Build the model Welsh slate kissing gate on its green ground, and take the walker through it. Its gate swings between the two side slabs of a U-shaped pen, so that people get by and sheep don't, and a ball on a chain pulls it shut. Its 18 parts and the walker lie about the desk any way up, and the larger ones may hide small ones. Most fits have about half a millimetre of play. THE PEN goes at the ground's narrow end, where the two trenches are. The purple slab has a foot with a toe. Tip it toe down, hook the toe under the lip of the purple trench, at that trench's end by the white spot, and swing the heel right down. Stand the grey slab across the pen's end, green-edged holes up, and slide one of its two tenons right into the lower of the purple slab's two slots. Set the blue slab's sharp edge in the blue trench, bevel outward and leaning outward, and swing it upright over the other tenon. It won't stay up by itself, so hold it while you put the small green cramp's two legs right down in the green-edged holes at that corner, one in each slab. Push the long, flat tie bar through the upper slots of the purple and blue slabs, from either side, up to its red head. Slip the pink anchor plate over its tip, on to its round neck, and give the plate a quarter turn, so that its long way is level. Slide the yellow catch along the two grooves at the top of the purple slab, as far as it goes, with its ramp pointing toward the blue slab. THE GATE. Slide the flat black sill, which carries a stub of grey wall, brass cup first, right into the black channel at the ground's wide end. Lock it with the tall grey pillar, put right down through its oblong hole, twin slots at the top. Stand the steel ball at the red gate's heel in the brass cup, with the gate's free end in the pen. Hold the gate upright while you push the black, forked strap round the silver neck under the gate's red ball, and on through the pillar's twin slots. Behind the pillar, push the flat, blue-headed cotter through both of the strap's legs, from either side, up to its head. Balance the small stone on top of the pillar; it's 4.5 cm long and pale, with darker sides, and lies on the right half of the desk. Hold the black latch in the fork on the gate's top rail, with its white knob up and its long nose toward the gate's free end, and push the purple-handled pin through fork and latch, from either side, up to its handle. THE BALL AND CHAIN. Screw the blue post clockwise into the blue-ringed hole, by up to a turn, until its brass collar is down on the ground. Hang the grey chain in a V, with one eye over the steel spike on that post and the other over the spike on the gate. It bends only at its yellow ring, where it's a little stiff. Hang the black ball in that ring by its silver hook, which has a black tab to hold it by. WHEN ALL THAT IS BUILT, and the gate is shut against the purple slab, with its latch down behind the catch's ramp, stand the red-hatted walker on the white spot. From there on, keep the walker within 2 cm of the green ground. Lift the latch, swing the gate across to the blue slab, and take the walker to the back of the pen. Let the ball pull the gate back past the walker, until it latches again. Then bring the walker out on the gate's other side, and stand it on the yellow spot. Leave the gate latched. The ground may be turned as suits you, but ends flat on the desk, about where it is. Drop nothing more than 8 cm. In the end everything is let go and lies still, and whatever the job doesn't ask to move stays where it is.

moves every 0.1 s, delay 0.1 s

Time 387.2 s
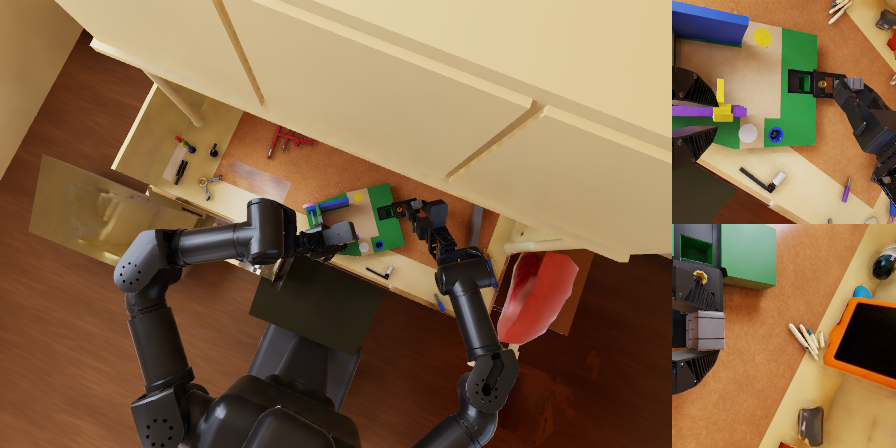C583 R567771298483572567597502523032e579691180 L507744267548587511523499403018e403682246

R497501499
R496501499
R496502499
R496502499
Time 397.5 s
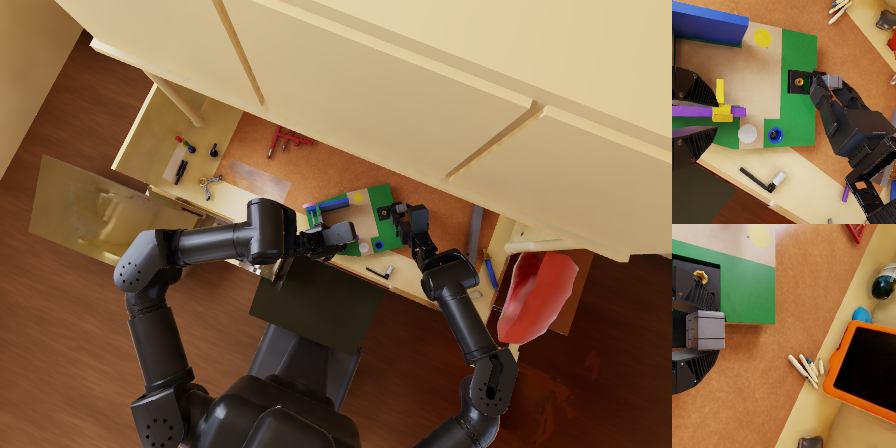C583 R555771295484572568597501522032e581692178 L507744267548587511523499403018e403682246

R498499499
R498499499
R498500499
R498500499
R498499499
R498499499
R498500499
R498500499
R498499499
R498499499
hold
R499500500
R500500500
R502499501
R502499501
R503500501
R504500501
R503500501
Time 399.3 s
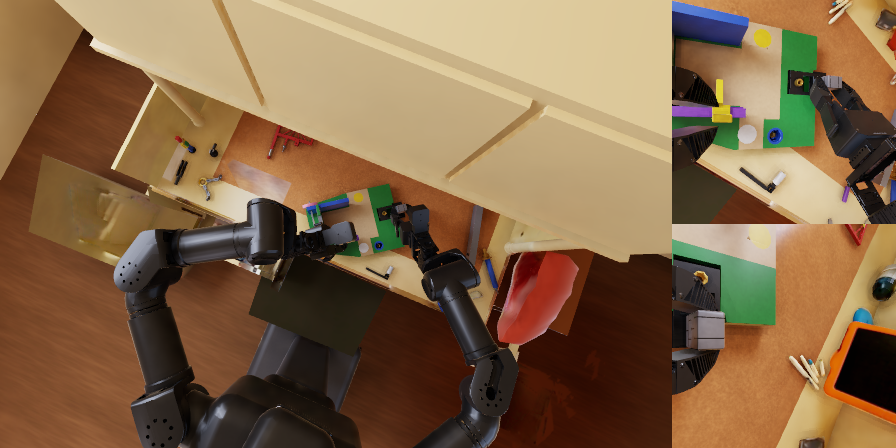C583 R555771295483572567597502523032e581691178 L507744267548587511523499403018e403682246

R502500501
R502499501
R503499501
R503500501
R503500501
R503500501
R502500501
R502500501
R502500501
R502500501
R502500501
R502500501
R502500501
R502500501
R503500500
R504501500
R503501500500500501490
R502502500
R501502499
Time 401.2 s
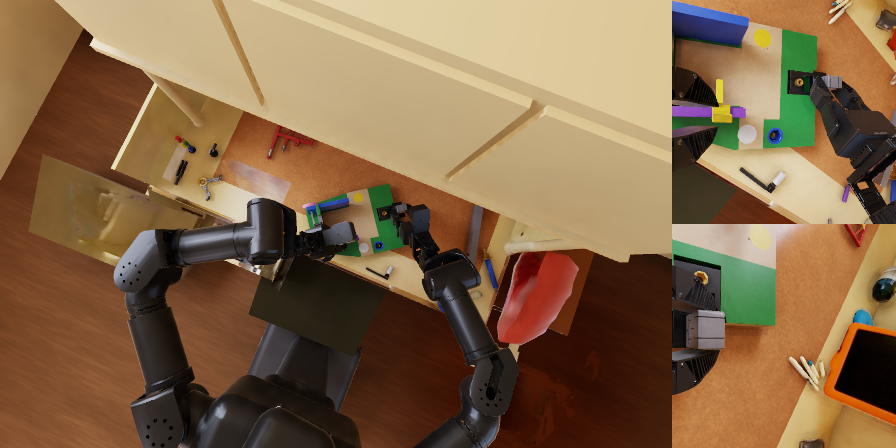C583 R555771295482572567597503524032e581691178 L507744267548587511523499403018e403682246

R502502499
R501502499
R500502499
R499502499
R499502499
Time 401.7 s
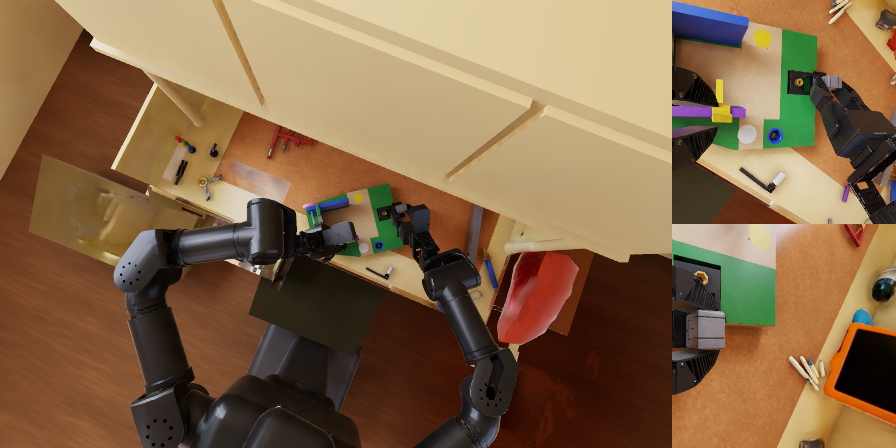C583 R555771295482572567597503523032e581691178 L507744267548587511523499403018e403682246

R498502499
R497502499
R496502498
R496502498
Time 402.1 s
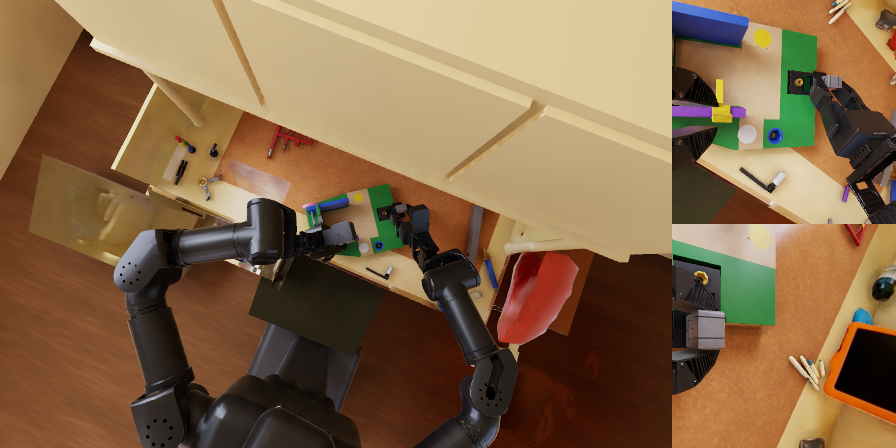C583 R555771295482572568597502523032e581691178 L507744267548587511523499403018e403682246

R496502498
R497502499
R497502499
R498502499
R498502499
R498502499
R498502499
R498502499
R498502499
R498502499
R498502499
R498502499
R498502499
R499502499
R500502499
R501502500
R502501500
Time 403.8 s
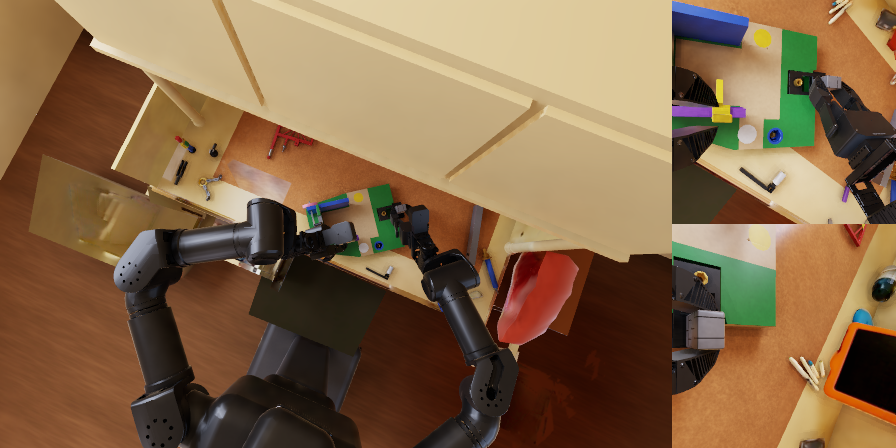C583 R554771294482572568597503523032e581691178 L507744267548587511523499403018e403682246

R502501500
R503502500
R503502500
R502501500
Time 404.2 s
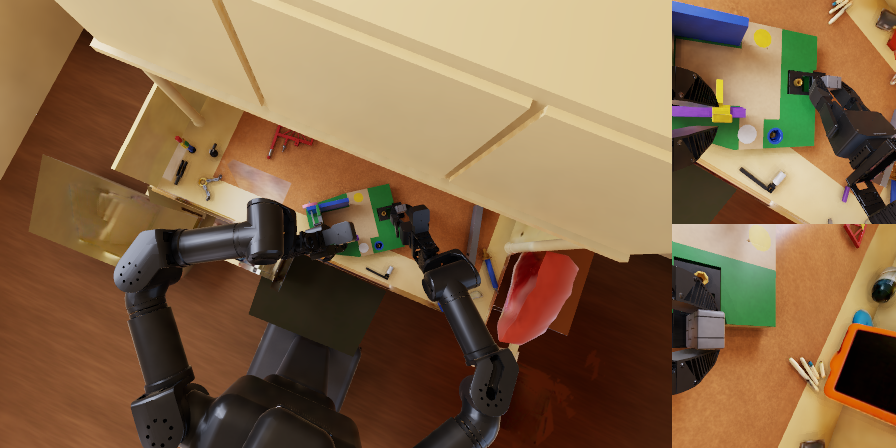C583 R554771295481571567597503524032e581692178 L507744267548587511523499403018e403682246

R502501500
R502502500
R502502500
R502501500
R502501500
R502502500
R502502500
R502501500
R502501500
R502502500
R502502500
R502501500
R502501500
R503502500
R503503500
R503503500500500501490
R503503500
R502503499
R501503499
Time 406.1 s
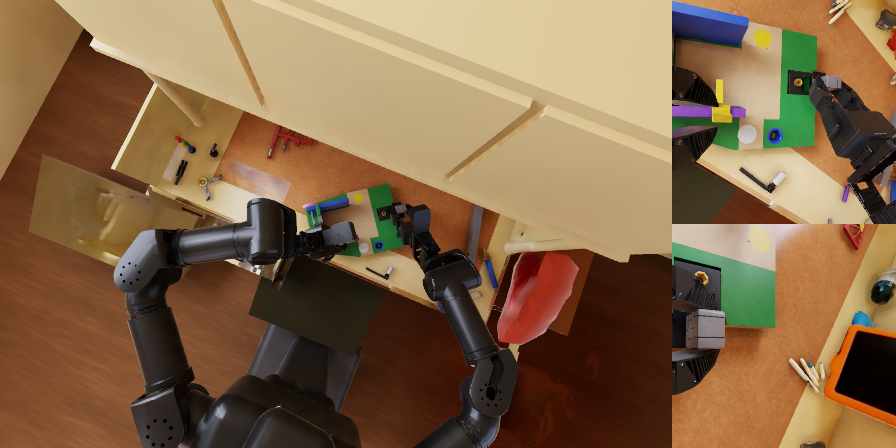C583 R554771295480571567597504524032e581692178 L507744267548587511523499403018e403682246

R500503499
R499503499
R498503498
R498503498
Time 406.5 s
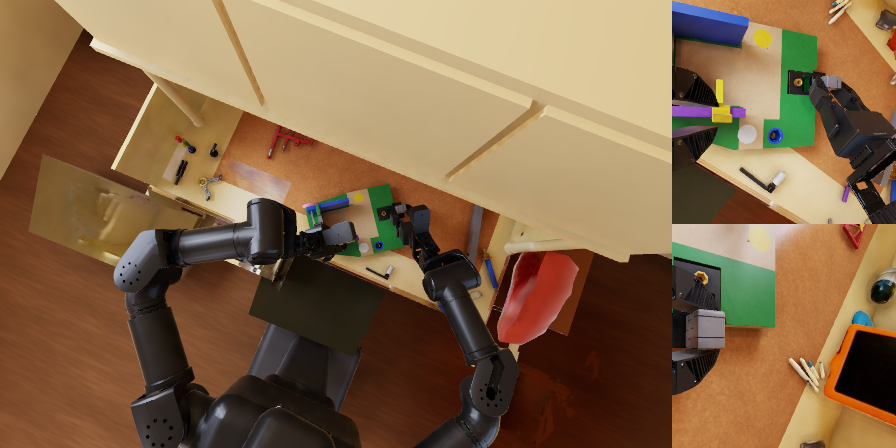C583 R554771295481571568597504524032e581692178 L507744267548587511523499403018e403682246

R498503498
R498503498
R498503498
R498503498
R498503498
R498503498
R498503498
R498503498
R498503498
R498503498
R498503498
R498503498
R498503498
R497503498
R496503498
R496503498
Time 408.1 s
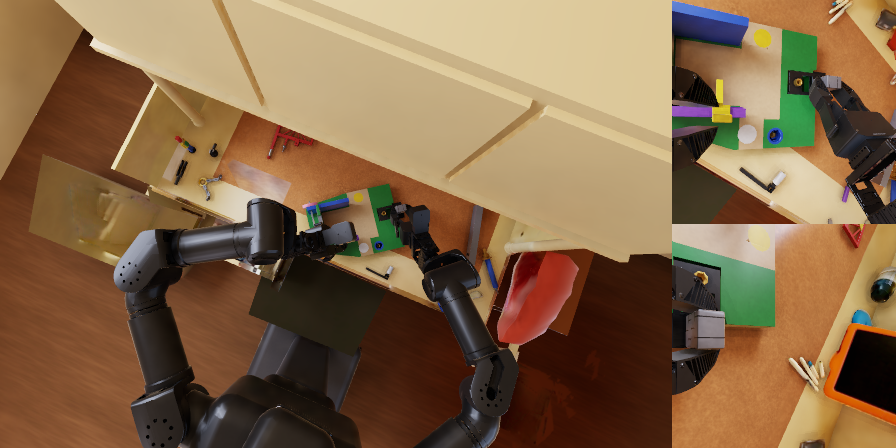C583 R554771295481571568597503523032e581692178 L507744267548587511523499403018e403682246

R497503498
R497503498
R497503498
R497503498
R497503498
R497503498
R497503498
R497503498
R497503498
R497503498
R497503498
R497503498
R497503497
R498503497
R498503497
R498504496
R498504496
R498503497
R498503497
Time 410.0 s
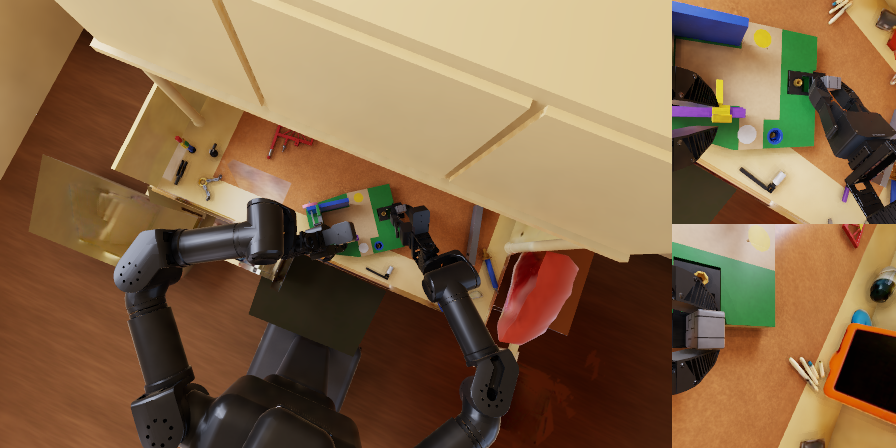C583 R554771294481571568597504523032e581692177 L507744267548587511523499403018e403682246

R498504497
R498504497
R498503497
R498503497
R498504497
R498504497
R498503497
R498503497
R498504497
R498504497
R498503498
R498503498
R498503499
R498503500
R497503500
R497503500
R497503500
R497503500
R497503500
R497503500
R497503500
R497503499
R497503499
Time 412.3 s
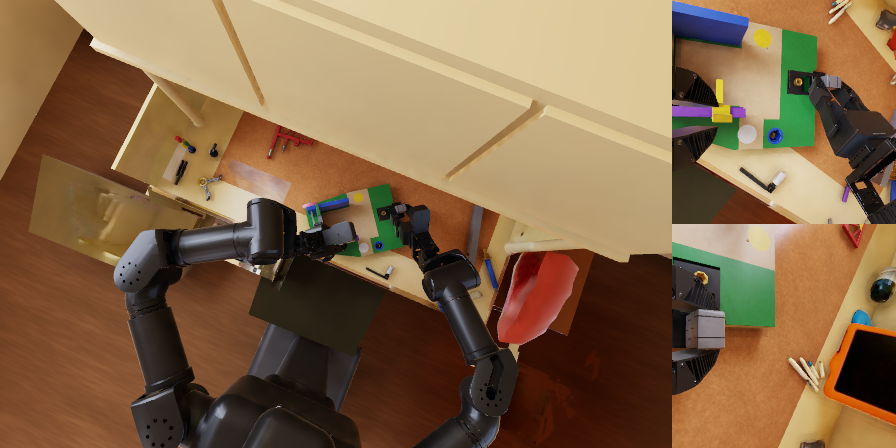C583 R554771295481571568597504523032e581692178 L507744267548587511523499403018e403682246

R498503499
R498503499
R498503499
R498503499
R498503499
R498503499
R499503500
R500503500
R500503500
R501503500
R502502500
R503502500
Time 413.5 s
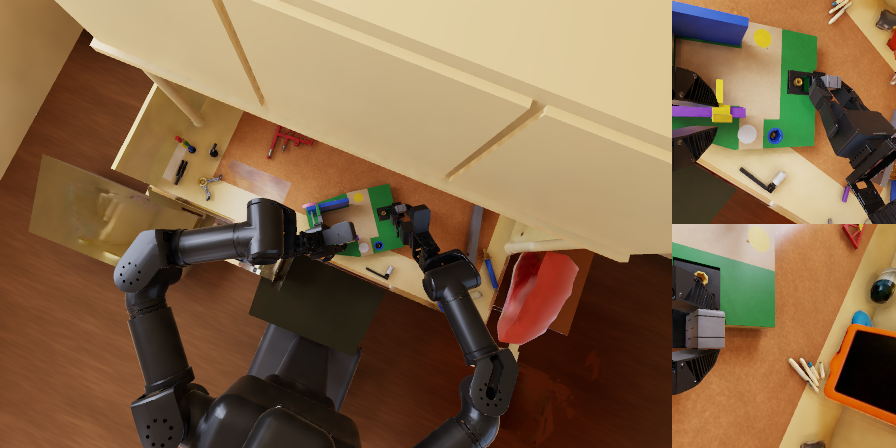C583 R554771295480571567597505524032e581692178 L507744267548587511523499403018e403682246

R502503500
R502502500
R502502500
R502503500
R502503500
R502502500
R502502500
R502502500
R502502500
R502503500
R502502500
R502502500
R502503500
R502502500
R502502500
R503503500500499500490
R503504500
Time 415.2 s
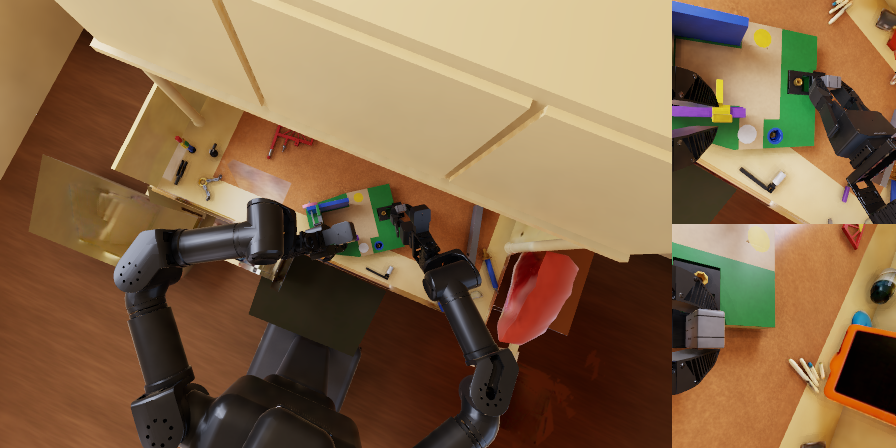C583 R554771295480571567597505524032e581692178 L507744267548587511523499403018e403682246

R503505499
R502504499
R501504499
R500504498
R500504498
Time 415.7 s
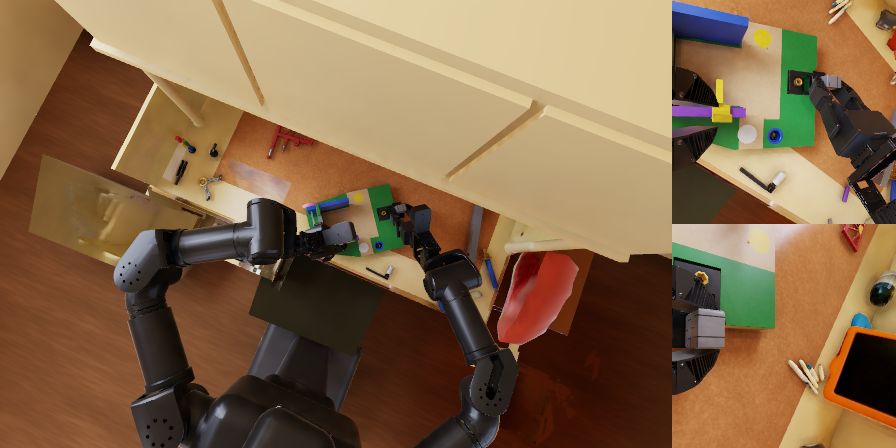C583 R554771295479571567597505525032e581692178 L507744267548587511523499403018e403682246

R499504498
R498504498
R497504498
R497504498
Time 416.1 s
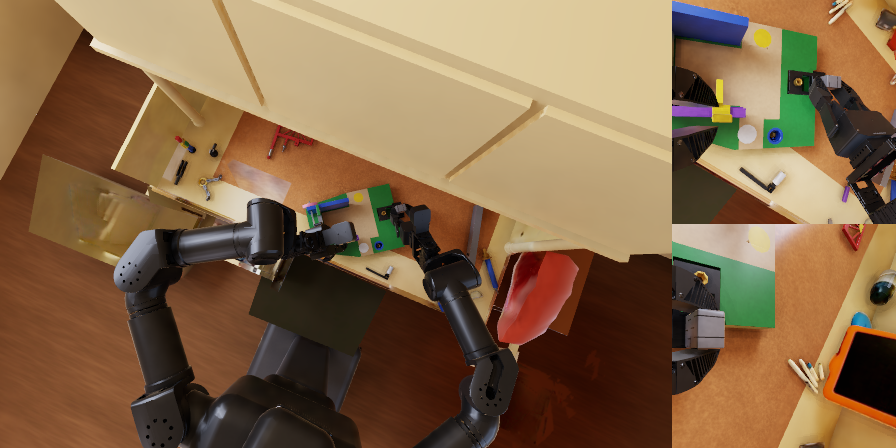C583 R554771295480571568597504525032e581692178 L507744267548587511523499403018e403682246

R498504498
R498504498
R498504498
R498504498
R498504498
R498504498
R498504498
R498504498
R498504498
R498504498
R498504498
R498504498
R498504498
R497505498
R496505498
R496505498
R496505498
R496505498
R496505498
R496505498
R496505498
R496505497
R496505498
R496505498
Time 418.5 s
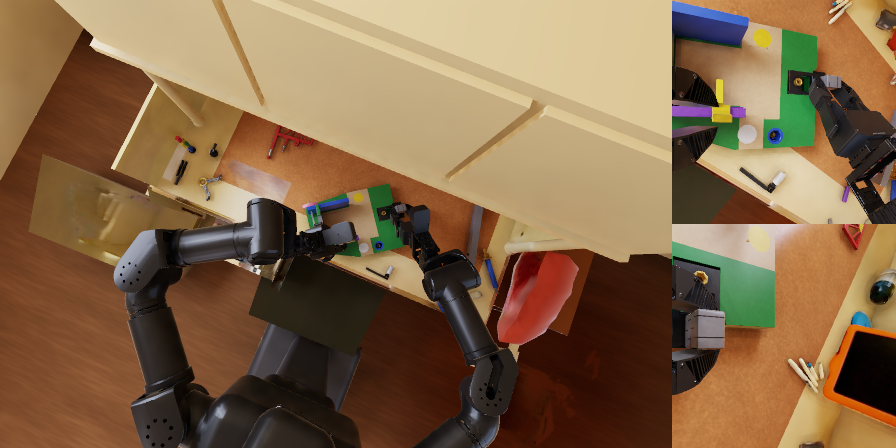C583 R554771295480571568597504524032e581692178 L507744267548587511523499403018e403682246

R496505498
R496505498
R496505498
R496505498
R497505498
R498505498
R499505498
R500505498
R501505499
R502505499
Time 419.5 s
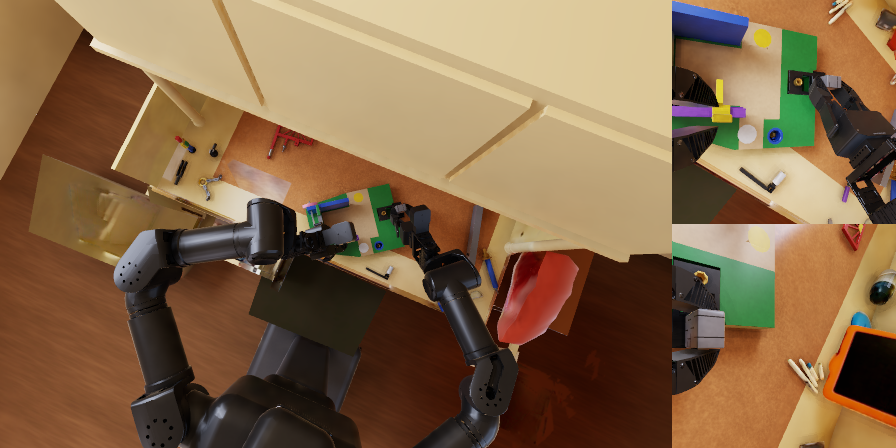C583 R554771295479571568597505525032e581692178 L507744267548587511523499403018e403682246

R502505499
R502504499
R502504499
R502505499
R502505499
R502504499
R502504499
R502505499
R502505499
R502504499
R502504499
R502505499
R502505499
R502504499
R502504499
R502505499
R501503499
R500502499
R500502499500500500514
R501502500500500500505
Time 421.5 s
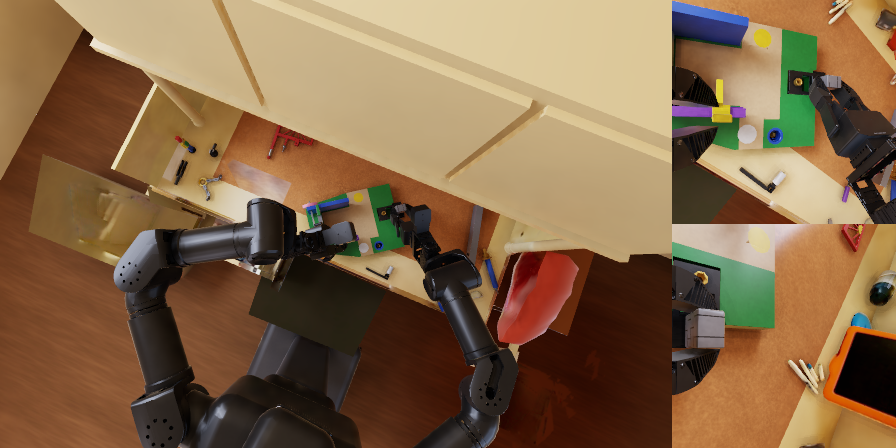C583 R554771295479571568597505525033e581692178 L507744267548587511523499403018e403682246

R501502500
R501496503
R501494504
R501495504
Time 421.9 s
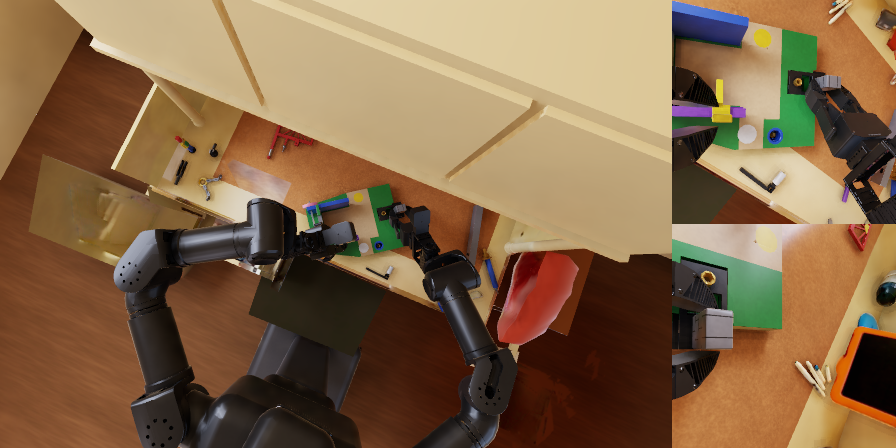C583 R554773294479572567597506525037e581693178 L507744267548587511523499403018e403682246

R500496502
R498497501
R497498501
R497499500
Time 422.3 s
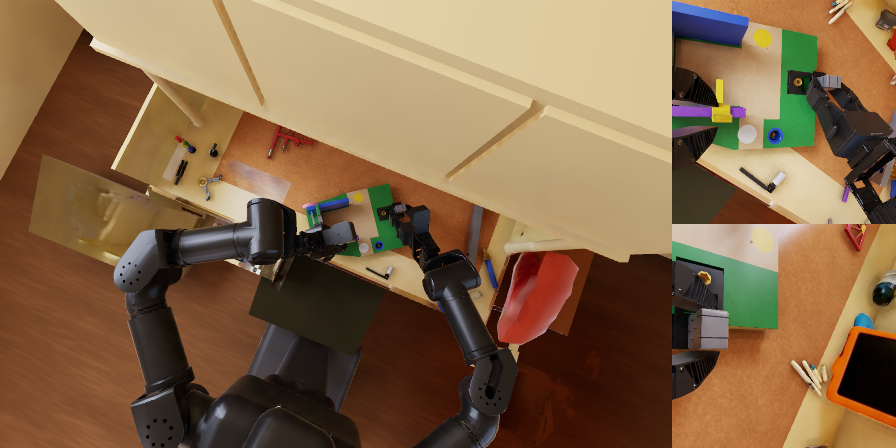C583 R554772294479571567597505525037e581692178 L507744267548587511523499403018e403682246

R497500500
R496500499
R496500499
R496500499
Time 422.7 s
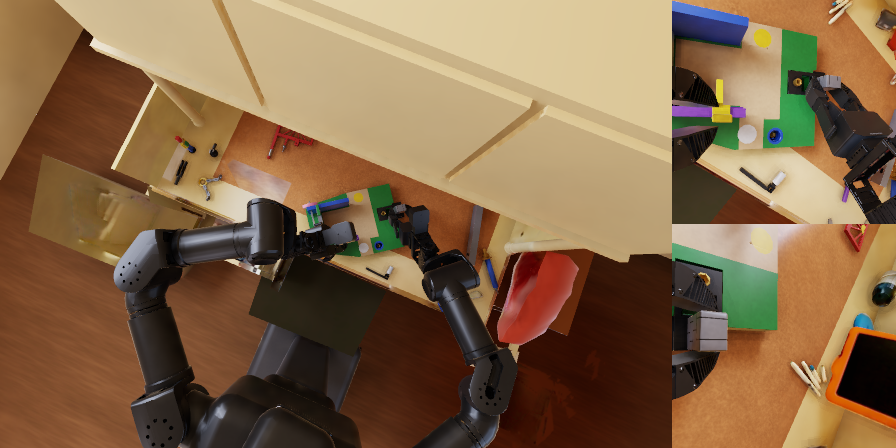C583 R553772294479571567597505525037e581692178 L507744267548587511523499403018e403682246

R497500499
R498500499
R498500499
R498500499
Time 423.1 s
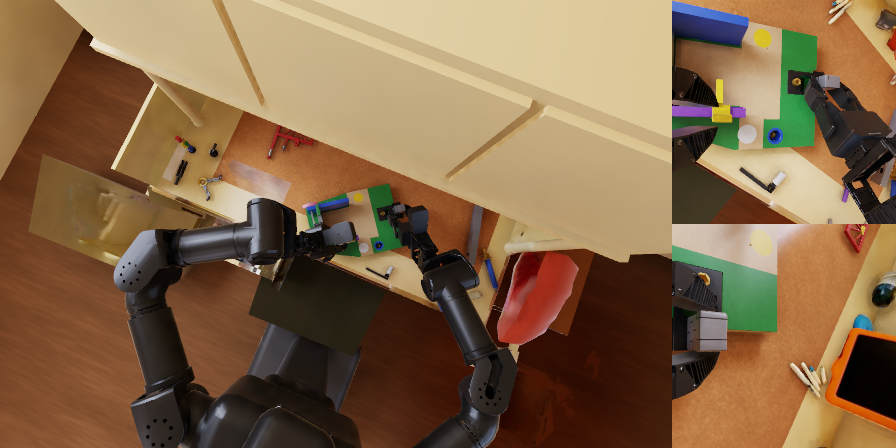C583 R553772294479571567597505525037e581692178 L507744267548587511523499403018e403682246

R498500499
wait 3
R500500500500500500508
R501500501500500500508
R502500501500500500506
R504501501
R504501501
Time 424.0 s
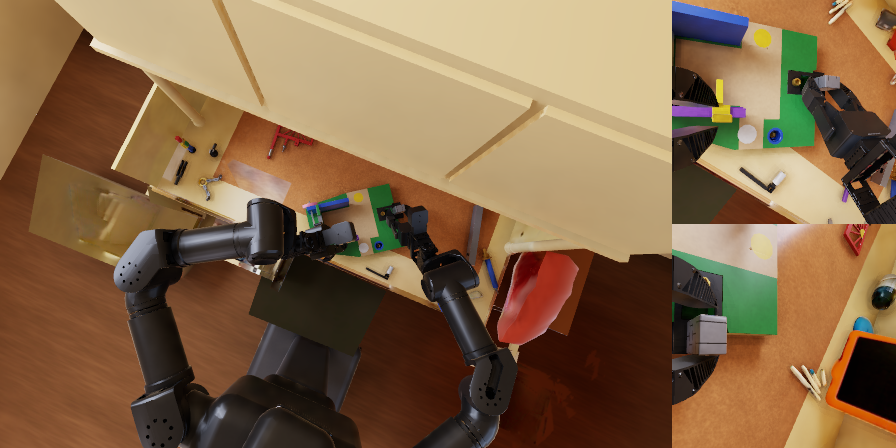C583 R552772294478571567597506525044e581692178 L507744267548587511523499403018e403682246

R504500501
R504501501
R504501501
R503500501
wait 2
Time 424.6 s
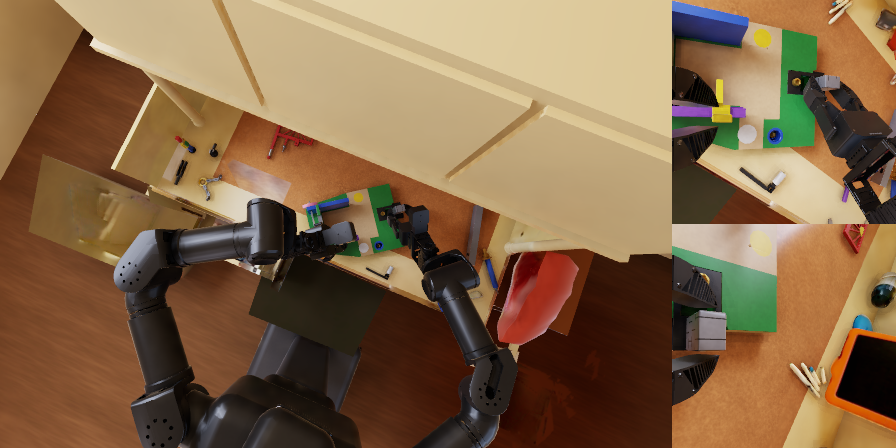C583 R553772294479571567597505525044e581692178 L507744267548587511523499403018e403682246

R503496496
R505492492
R505492492
R503491492
R502489491
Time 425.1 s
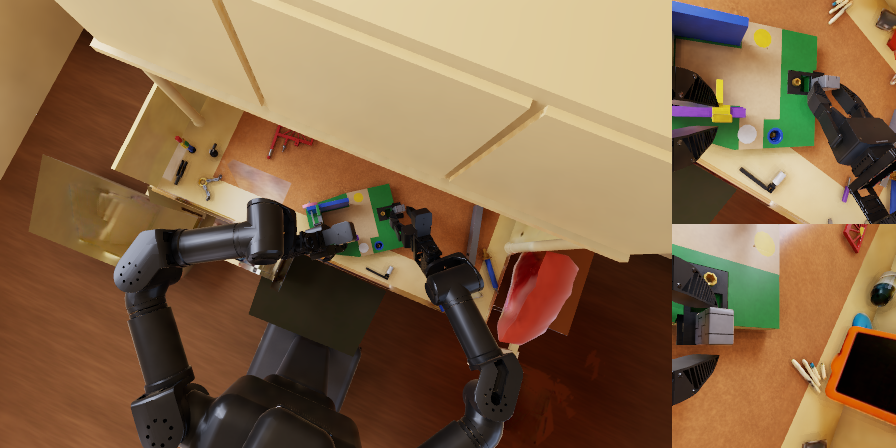C583 R554770292479571567597505525044e583691175 L507744267548587511523499403018e403682246

R503487490
R502487490
R502488490
R502490493
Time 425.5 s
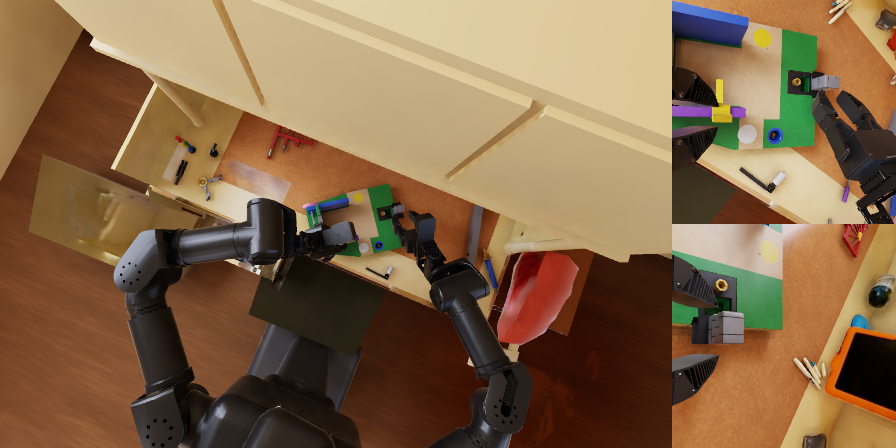C583 R556766288479571567597505525044e586688171 L507744267548587511523499403018e403682246

R503491493500497499484
R505491491500495496484
R507490490501494494488
R503493493500496497495
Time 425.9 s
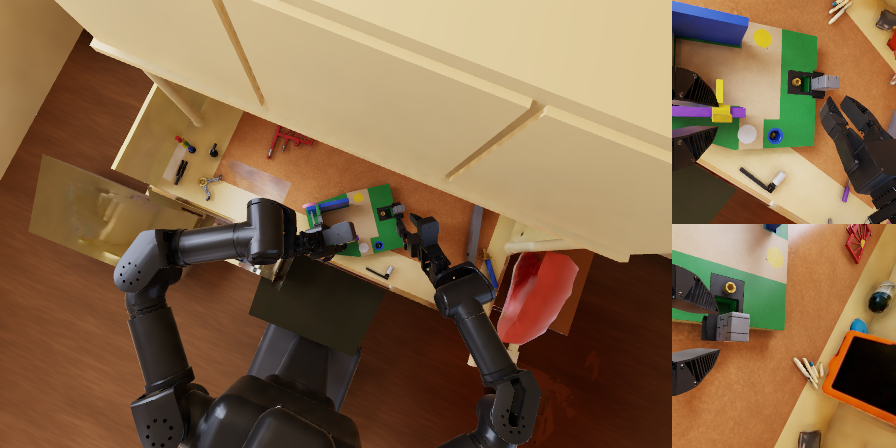C583 R557762285479572567596501529032e588686169 L507744267548587511523499403018e403682246

R504496494500493494500
R505497494500489489500
R508498494501488487500
R508498494501487487500
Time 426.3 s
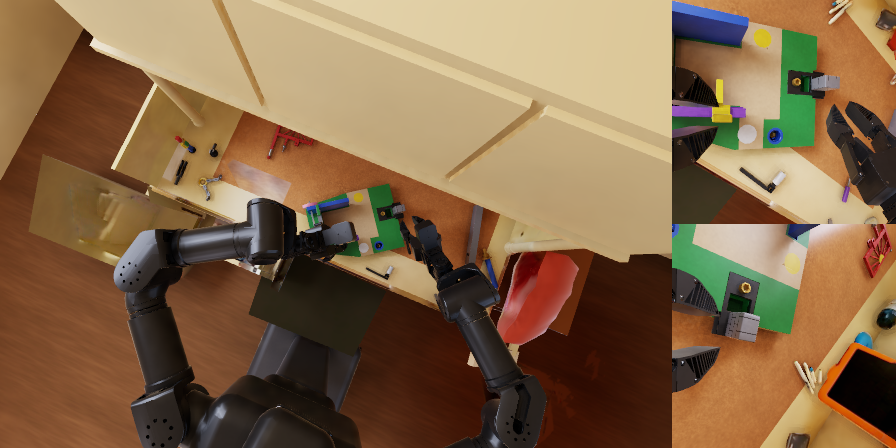C583 R560761282480574564591489541029e589682167 L507744267548587511523499403018e403682246

R509500493500487487500
R510499494500487487500
R511500494500487487500
R511501494501487487500
